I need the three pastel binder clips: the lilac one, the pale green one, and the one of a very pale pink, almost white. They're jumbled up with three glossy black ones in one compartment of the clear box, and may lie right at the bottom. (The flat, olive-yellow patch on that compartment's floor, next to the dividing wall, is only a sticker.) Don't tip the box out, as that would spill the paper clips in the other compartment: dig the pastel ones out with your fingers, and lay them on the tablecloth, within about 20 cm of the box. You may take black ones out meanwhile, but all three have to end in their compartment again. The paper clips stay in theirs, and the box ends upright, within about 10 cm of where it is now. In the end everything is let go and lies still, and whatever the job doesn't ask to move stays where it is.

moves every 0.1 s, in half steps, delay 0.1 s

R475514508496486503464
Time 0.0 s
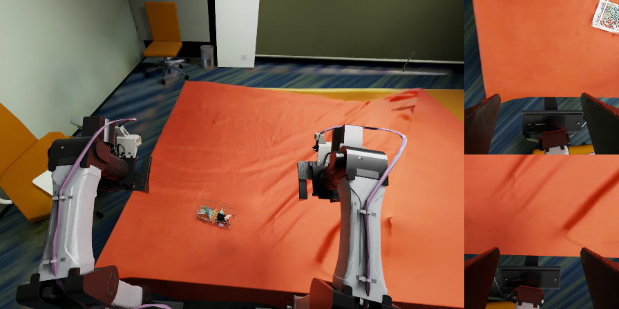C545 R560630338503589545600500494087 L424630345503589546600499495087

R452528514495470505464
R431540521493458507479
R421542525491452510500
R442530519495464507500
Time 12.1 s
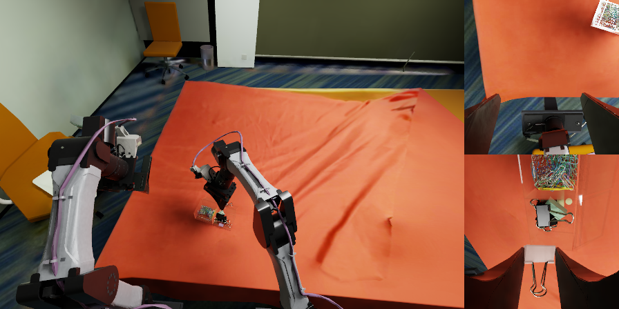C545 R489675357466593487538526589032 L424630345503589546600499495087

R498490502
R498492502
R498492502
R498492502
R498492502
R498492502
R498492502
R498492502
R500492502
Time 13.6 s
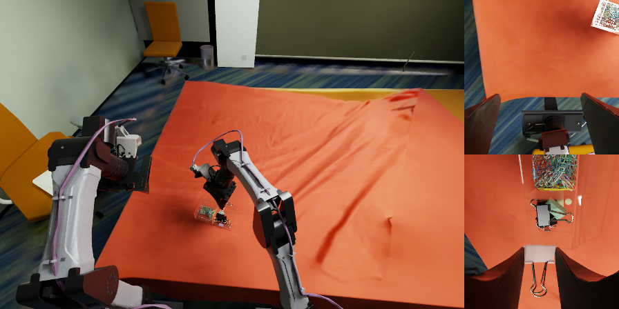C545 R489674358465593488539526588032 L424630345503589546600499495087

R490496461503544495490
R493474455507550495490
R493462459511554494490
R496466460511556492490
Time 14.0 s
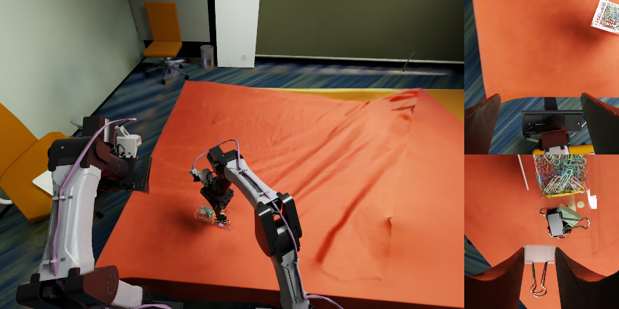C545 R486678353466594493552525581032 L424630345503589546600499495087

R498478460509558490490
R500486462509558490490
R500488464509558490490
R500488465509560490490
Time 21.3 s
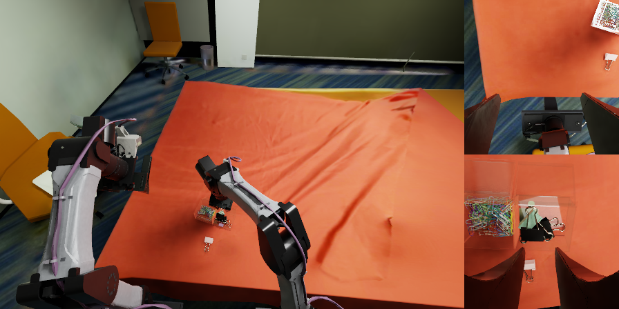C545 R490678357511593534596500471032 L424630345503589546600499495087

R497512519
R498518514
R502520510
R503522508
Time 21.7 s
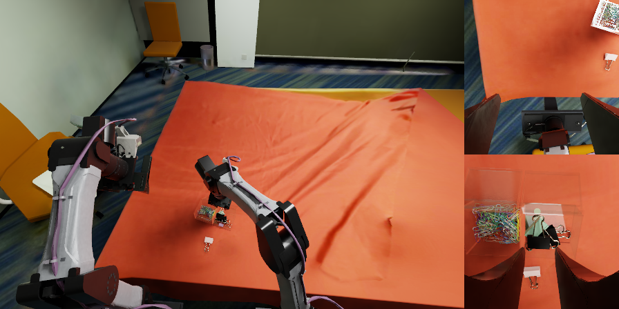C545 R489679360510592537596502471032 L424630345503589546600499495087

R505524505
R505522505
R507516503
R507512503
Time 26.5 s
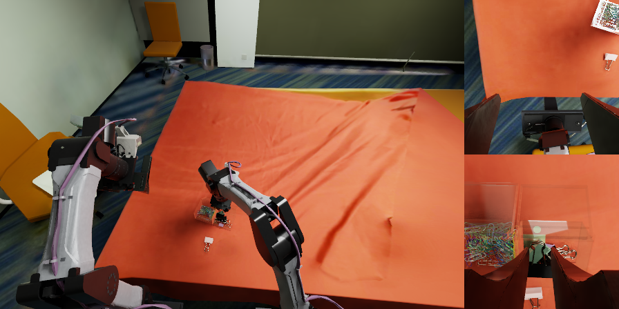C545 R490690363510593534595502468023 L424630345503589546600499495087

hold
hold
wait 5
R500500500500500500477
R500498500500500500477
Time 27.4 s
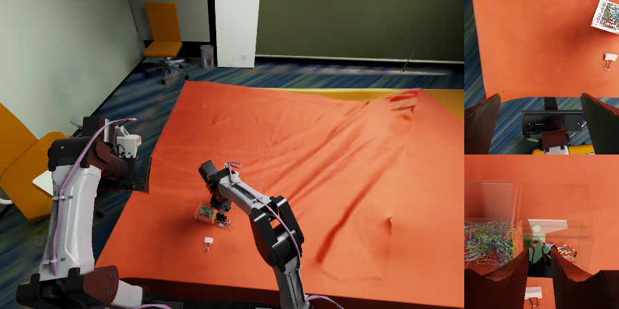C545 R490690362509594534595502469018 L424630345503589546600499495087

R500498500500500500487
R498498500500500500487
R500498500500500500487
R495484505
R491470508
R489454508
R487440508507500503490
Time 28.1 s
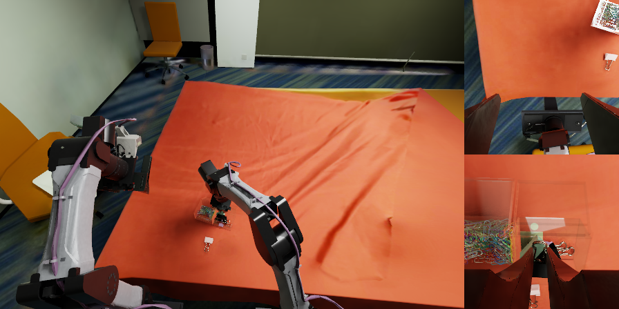C545 R490689362511594532595500469014 L424630345503589546600499495087

R489426506507500505490
R490414504507502505490
R489426510509502505490
R488444512511502506490
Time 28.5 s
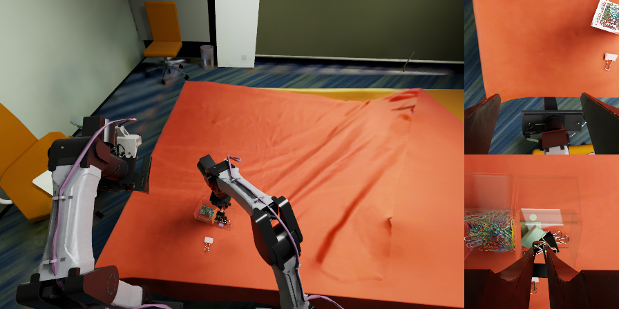C545 R490682362512594531595499469014 L424630345503589546600499495087

R491462508509502505490
R493466505507502505490
R494466503507502505490
R493466505507502505490
R492466503507502503490
R493466505507502505490
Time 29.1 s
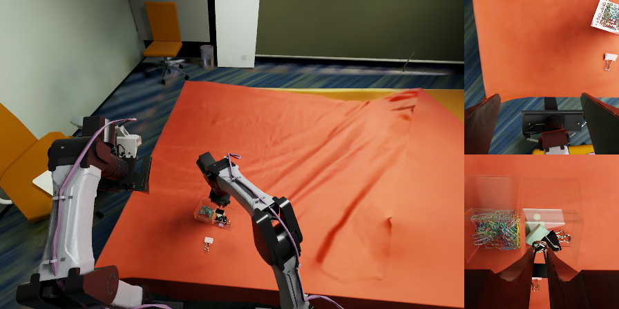C545 R490681362511594532595499469014 L424630345503589546600499495087

R493466505507502505490
R493468505507502505490
R493468505507502505490
R493468505507502505490
R493468505507502505490
R493468505507502505490
R493470505507502505490
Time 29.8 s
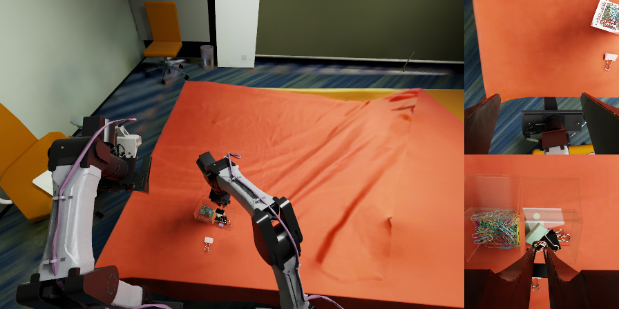C545 R490680362511594532595499469014 L424630345503589546600499495087

R494476503507502503490
R496480501
R496482501
R498482500
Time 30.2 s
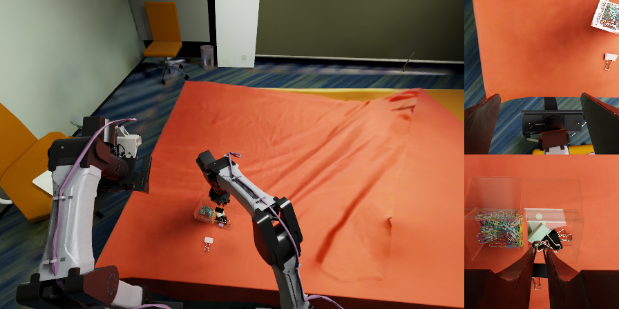C545 R489679363510594533595501468014 L424630345503589546600499495087

R498482500
R498482500
R498482500
R496482501
R498484500
R498484500
R500486500
R498486500
R524486484500490502490
R549486468496482503490
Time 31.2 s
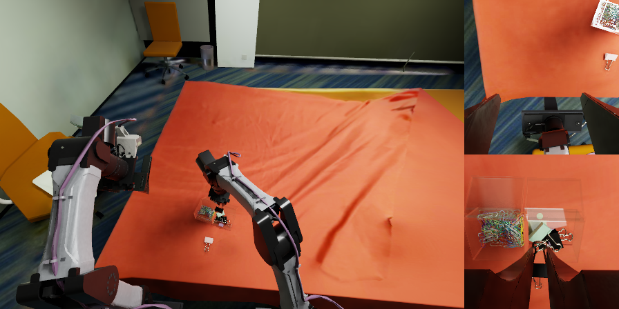C545 R489678363510594533595501468014 L424630345503589546600499495087

R546488468494482501490
R556492469492478501490
R565504461488472498490
R570508454486470498490
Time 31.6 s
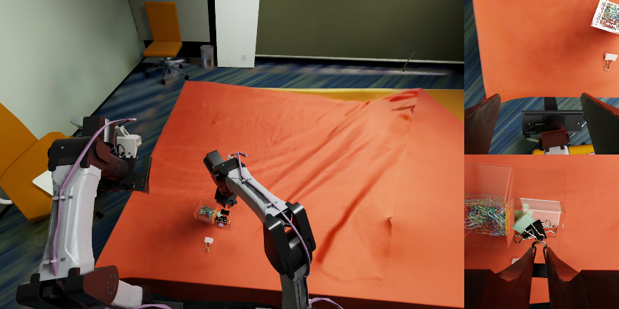C545 R496676358507595531597501476014 L424630345503589546600499495087

R570512456488468500490
R570520454488466500490
R566524455488466498490
R545548466488468498490
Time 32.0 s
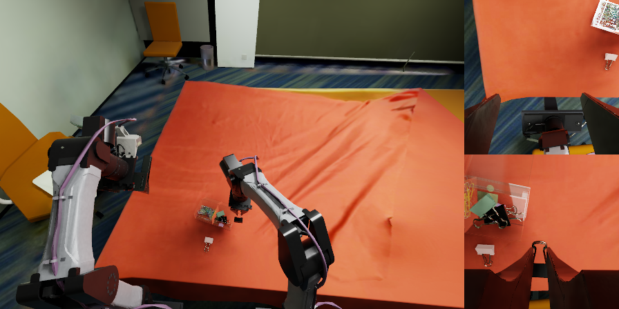C545 R506677352504596526599500487014 L424630345503589546600499495087

R527568477489470498490
R519576481488474498490
R515572481489482498490
R512568488492488499490
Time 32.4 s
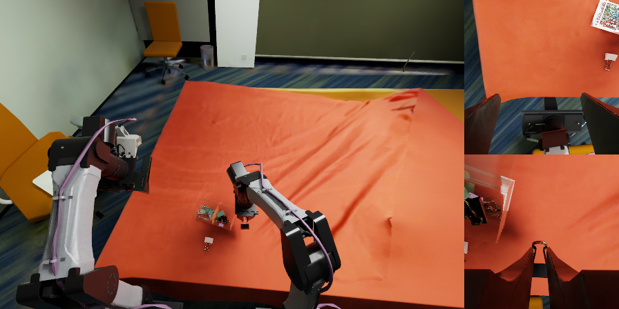C545 R511685349501597524600499501014 L424630345503589546600499495087

R510566486489492498490
R512560484489496498490
R512558486489496498490
R512554486489498498490
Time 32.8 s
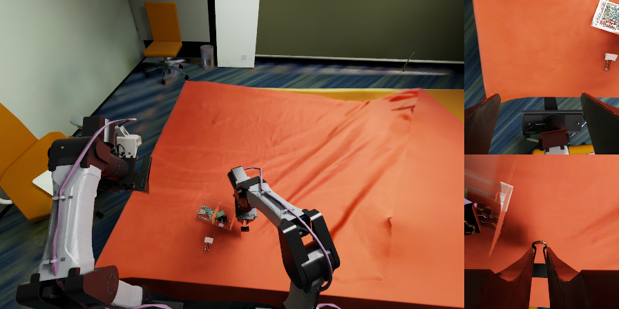C545 R511690349500597525600499504014 L424630345503589546600499495087

R510550486489498498490
R512550486489498498490
R512548484489498498490
R512548484489498498490
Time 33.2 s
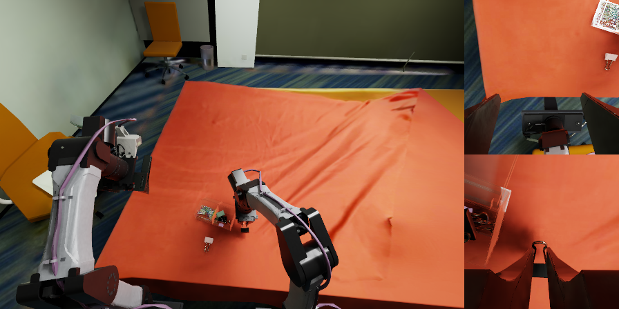C545 R511693349499597525600499504014 L424630345503589546600499495087

R512546484489498498490
R512540484489498498514
R512536484489498498512
R512534486489498498510
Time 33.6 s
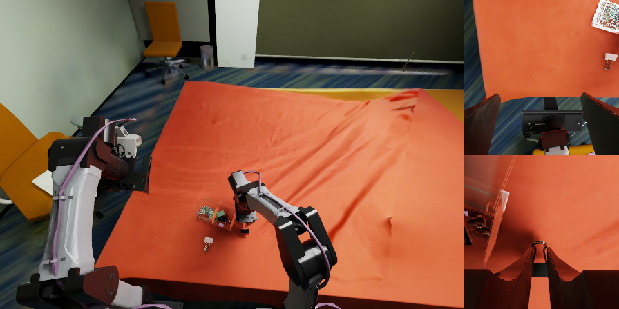C545 R511695349499597524600499504019 L424630345503589546600499495087

R512534486489498498500
R510532486489498498500
R510532486491498497500
R510530486491498497500
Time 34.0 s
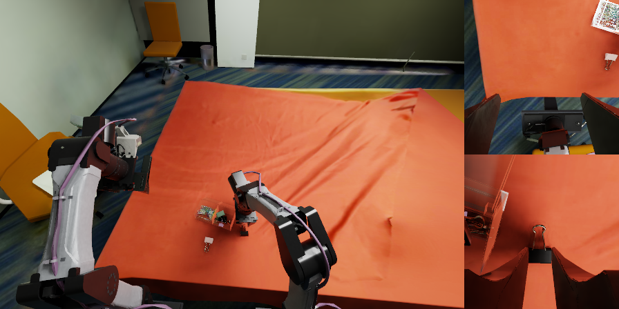C545 R511696349500597524600499504024 L424630345503589546600499495087

R510530486491498497500
R510530486491498497500
R510530486491498497500
R510530486491498497500
R510526486491500497500
R507516491494500499500
R504508497
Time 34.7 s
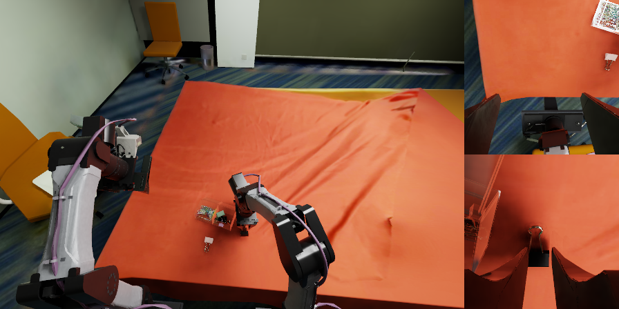C545 R512698348501598521600498505024 L424630345503589546600499495087

hold
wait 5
R497476505
R494450511
R491412518500486502508
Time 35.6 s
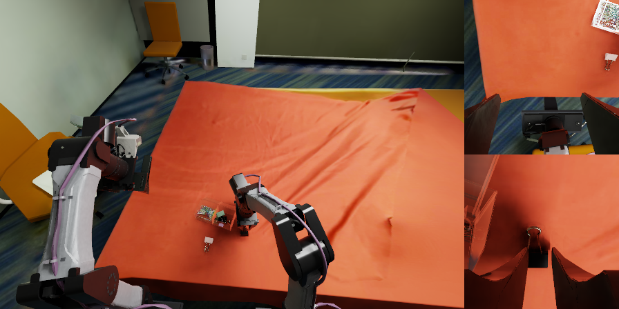C545 R513699346501598518600498505024 L424630345503589546600499495087

R488386526505472505508
R474374527505460507505
R459370525506454509500
R431402527506456509500
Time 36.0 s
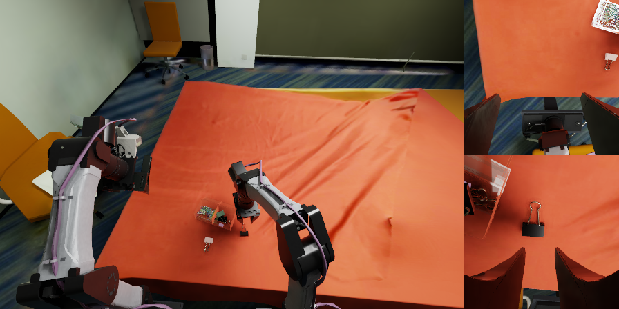C545 R513684348500599514599498517031 L424630345503589546600499495087

R411446527504458510500
R409482515499462504500
R420506509496466503500
R435510513499472504500
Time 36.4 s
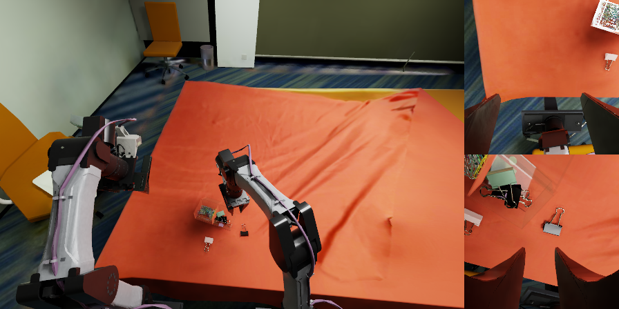C545 R501676352494599514593501536031 L424630345503589546600499495087

R445512513499476504500
R453510512501480504500
R465498508503486504500
R473498506505490503500
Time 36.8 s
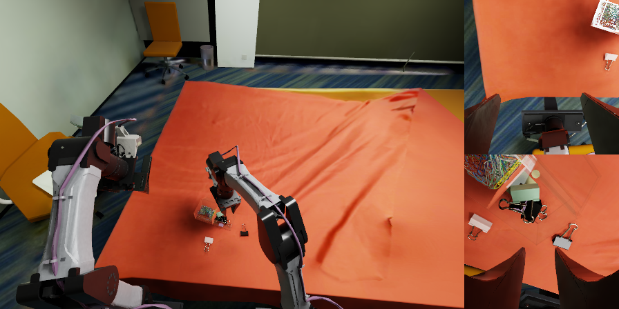C545 R495681353493599509589502546031 L424630345503589546600499495087

R476498512505494505500
R478504512505496503500
R479508507
R481506507
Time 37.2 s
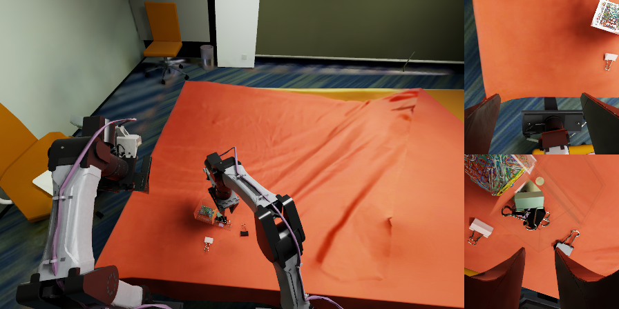C545 R493683354492599510588502548031 L424630345503589546600499495087

R483506505
R484510503
R486508498
R489506494
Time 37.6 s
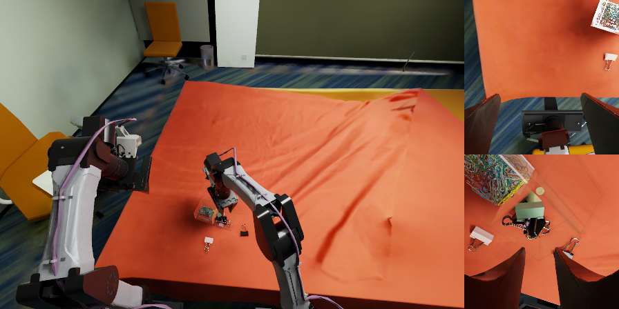C545 R492684356491599512588502548031 L424630345503589546600499495087

R489504492
R489502494
R489502494
R489502494
R489502494
R489502494
R491502495
R495500497
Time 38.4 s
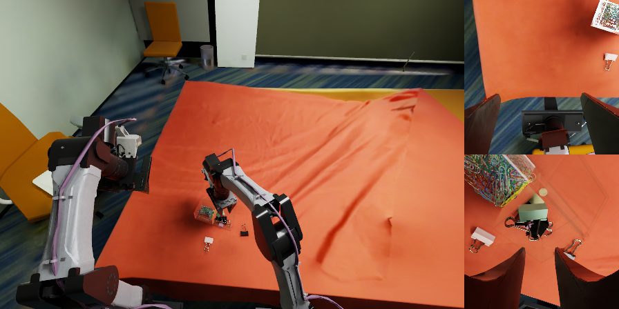C545 R491685356491599511587502549031 L424630345503589546600499495087

hold
hold
R495504497500500502489
R493510495502498502489
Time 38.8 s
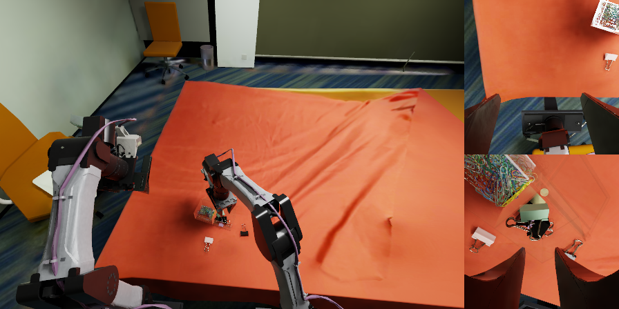C545 R491685356491599511587502549030 L424630345503589546600499495087

R495510493500498502493
R495508493
R493506495503500504500
R495504495
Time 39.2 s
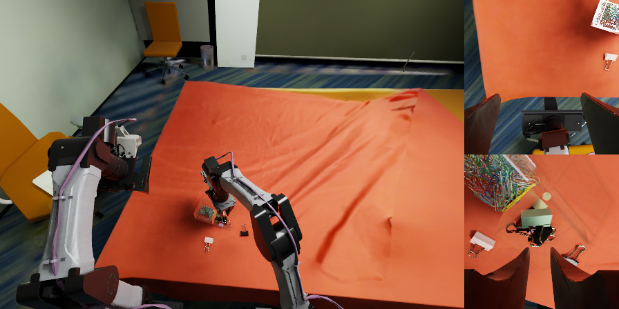C545 R490688355490599511587503550022 L424630345503589546600499495087

R497504492
R495500497
R494496499
R495498497
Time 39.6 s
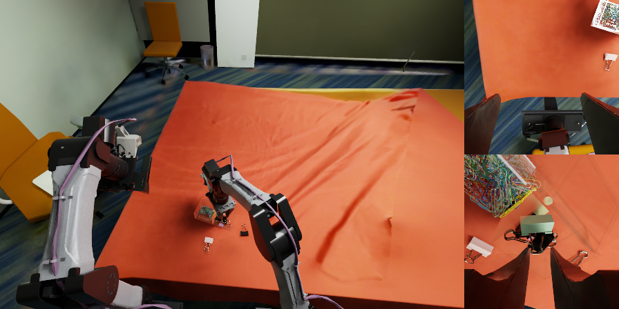C545 R490691355490599511587503550022 L424630345503589546600499495087

R495502497
R495502497
R496502499
R496504499
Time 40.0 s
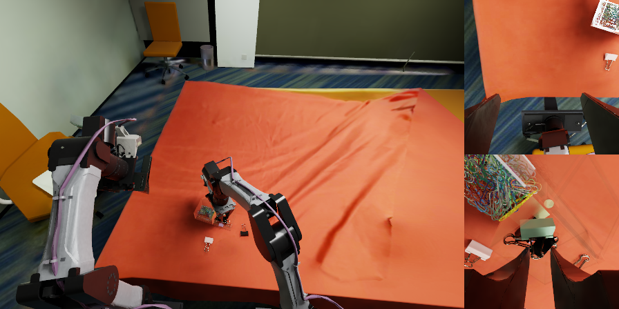C545 R490693355490599512587503550022 L424630345503589546600499495087

R497506496
R497502496
R497498496
R495498497
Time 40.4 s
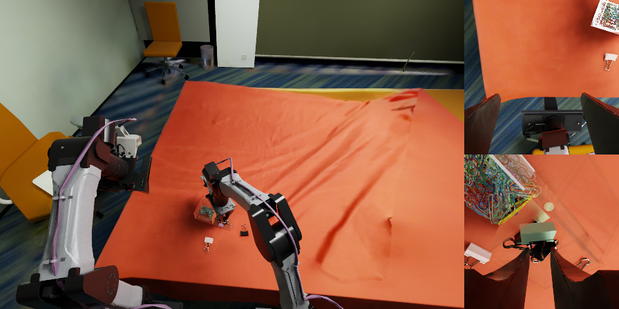C545 R490694355490599512587503550022 L424630345503589546600499495087

R495498497
R497498496
R497498496
R497498496
R497498496
R495498497
R497498496500500500478
R497498496500500502478
R495498497500500502487
R495498497500500502487
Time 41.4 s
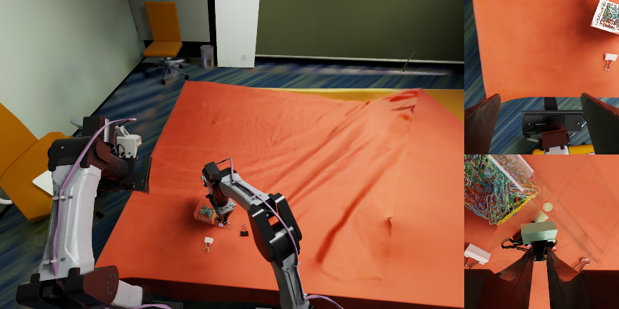C545 R490694355490599513587502550014 L424630345503589546600499495087

R495498497500500502487
R492484503
R491470510
R492452511
R492440515
R494430515
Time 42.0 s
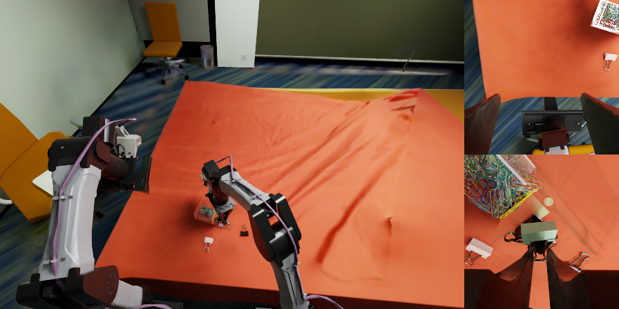C545 R490691355491599511587503550014 L424630345503589546600499495087

R496422513
R496438515505500503490
R494458515507500505490
R498476512
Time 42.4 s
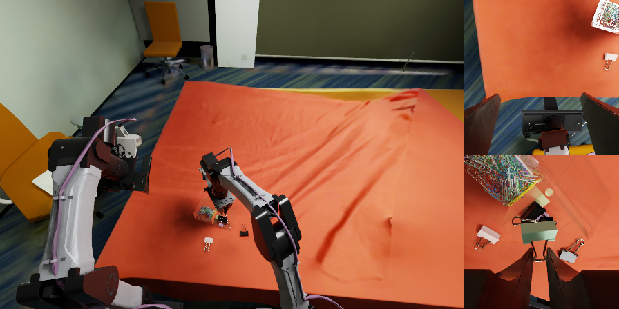C545 R489683356490599512587503550014 L424630345503589546600499495087

R501480508
R501480506
R501480506
R501480506
R503480506
R501480506
R499480508
R499480508
R499480508
R499480508
R499484506
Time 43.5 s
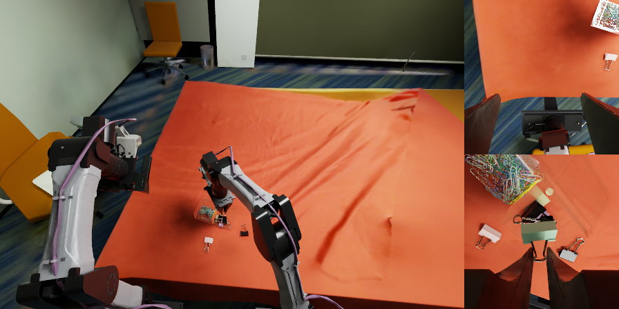C545 R489682356490599511587503550014 L424630345503589546600499495087

R499486506
R499486506
R499490504
R500492502
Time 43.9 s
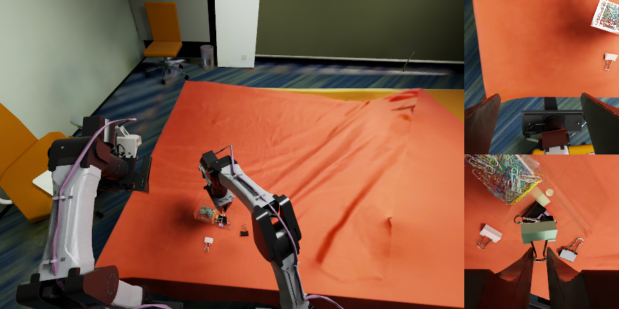C545 R489681356489599512586503550014 L424630345503589546600499495087

R500492502
R500492502
R500492502
R500492502
R502492502
R500492502
R500492502
R531492501502508502490
R561492498504514501490
R586492496504520501490
R597486498506522501490
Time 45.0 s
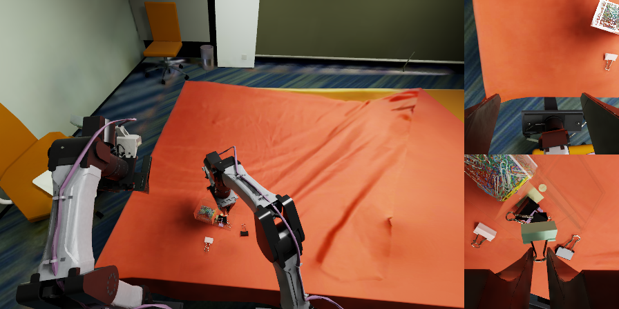C545 R492682356490599512587503548014 L424630345503589546600499495087

R585486498508518501490
R582494495508518501490
R584502492508518501490
R584504492506518499490
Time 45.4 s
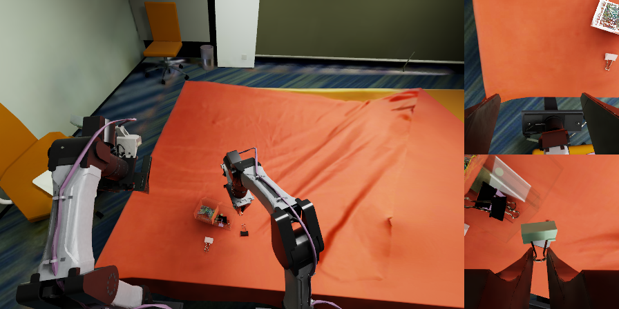C545 R508681356490598516593503537014 L424630345503589546600499495087

R570528493506516499490
R552548494506514499490
R540552487502510498490
R528548487499508496490
